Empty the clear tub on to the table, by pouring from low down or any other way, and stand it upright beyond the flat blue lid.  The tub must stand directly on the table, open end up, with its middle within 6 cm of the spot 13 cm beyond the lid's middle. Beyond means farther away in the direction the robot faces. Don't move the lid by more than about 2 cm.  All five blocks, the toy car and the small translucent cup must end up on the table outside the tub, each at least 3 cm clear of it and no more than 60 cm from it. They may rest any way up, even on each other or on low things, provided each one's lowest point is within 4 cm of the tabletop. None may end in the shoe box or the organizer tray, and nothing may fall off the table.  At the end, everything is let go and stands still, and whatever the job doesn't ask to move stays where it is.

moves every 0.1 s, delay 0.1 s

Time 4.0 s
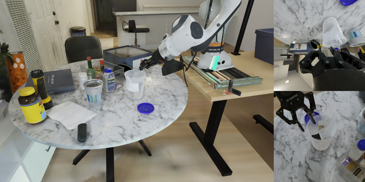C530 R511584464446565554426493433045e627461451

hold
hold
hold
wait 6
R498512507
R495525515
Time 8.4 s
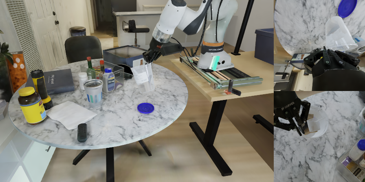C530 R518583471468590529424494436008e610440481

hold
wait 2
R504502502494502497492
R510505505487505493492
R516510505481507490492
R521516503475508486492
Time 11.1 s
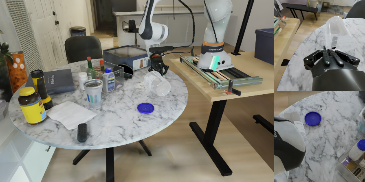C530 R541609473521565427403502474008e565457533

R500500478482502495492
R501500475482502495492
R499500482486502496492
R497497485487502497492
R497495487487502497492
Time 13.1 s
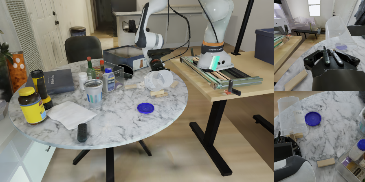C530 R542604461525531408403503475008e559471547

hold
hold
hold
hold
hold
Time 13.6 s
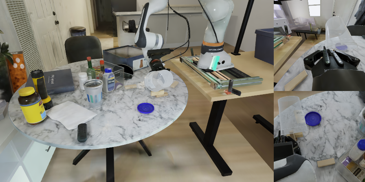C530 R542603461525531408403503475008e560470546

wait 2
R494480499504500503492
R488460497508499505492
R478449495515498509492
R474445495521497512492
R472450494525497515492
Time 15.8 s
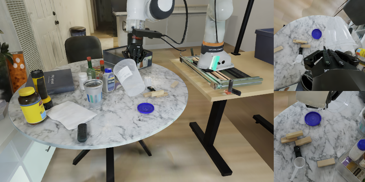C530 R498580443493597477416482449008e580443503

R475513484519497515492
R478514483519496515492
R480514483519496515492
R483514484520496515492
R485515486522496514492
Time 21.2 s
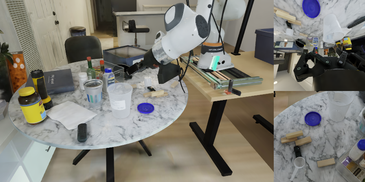C530 R497574424439564546436494424089e584453470

R498500498
R498499498
R498499498
R498499498
R498499498
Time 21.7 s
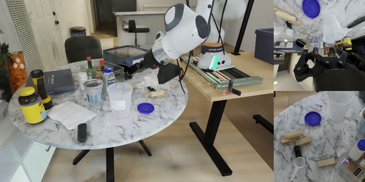C530 R497575424439564546435494424089e584453470

done
